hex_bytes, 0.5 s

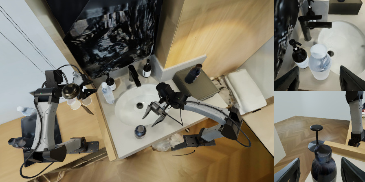R 64 697 186, -67 11 -74, -74 3 67, 60. L -243 637 363, 75 50 44, 49 3 -87, 59. Camera 889, 0 89 46, 100 0 0

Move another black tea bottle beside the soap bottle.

7DD80882080080080062F7F67F885A7F4804809635
